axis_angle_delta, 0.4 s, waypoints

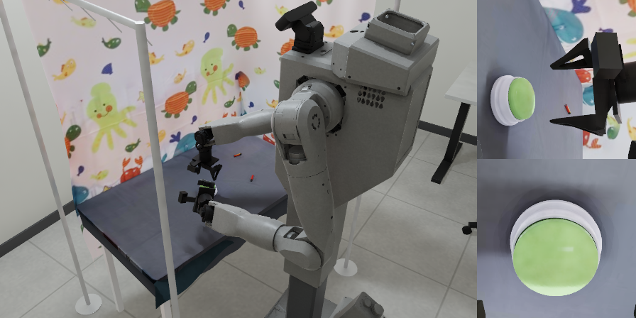R 590 -83 99, -1 1 -100, 100 1 -1, 90. L 486 78 160, 75 -62 -23, -2 -37 93, 89. Base. Camera -483 1163 1309, 48 -67 -56, -81 -58 0

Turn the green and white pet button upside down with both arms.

right position: 0.5 -1.2 -2.1; rotation: -0.59 -0.57 -0.57 1.3; gripper: 9.0
left position: 0.0 0.0 0.0; gripper: 8.9
base: 0.0 0.0 0.0
